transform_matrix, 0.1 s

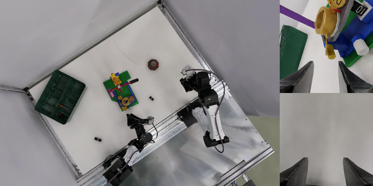R 189 -334 220, 66 6 -75, 10 -100 1, 49. L 203 56 105, 94 -27 -18, -31 -52 -80, 31. Camera 205 -15 1425, 6 -4 -100, -56 -83 0
right matrix: 0.742 0.097 0.663 0.189 0.076 -0.995 0.060 -0.334 0.666 0.006 -0.746 0.220; gripper: 0.049
left matrix: -0.124 -0.305 0.944 0.203 -0.809 -0.520 -0.274 0.056 0.575 -0.797 -0.182 0.105; gripper: 0.031

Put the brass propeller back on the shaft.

right matrix: 0.743 0.097 0.662 0.189 0.076 -0.995 0.061 -0.334 0.665 0.005 -0.747 0.220
left matrix: -0.127 -0.299 0.946 0.202 -0.812 -0.516 -0.272 0.063 0.570 -0.802 -0.178 0.102; gripper: 0.032
